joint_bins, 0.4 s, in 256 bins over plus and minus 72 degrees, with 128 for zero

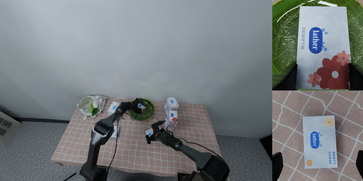R joints 42 88 -45 -15 28 29, 262 -88 89, 35 18 -92, 44 -90 -1, 99. L joints -22 125 -94 -25 34 34, 480 43 90, 39 -37 -84, -65 -76 3, 54. Camera -43 29 962, 65 4 -76, 7 -100 1

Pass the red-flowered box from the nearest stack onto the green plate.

128 130 129 127 125 129 255 128 129 129 126 126 130 33
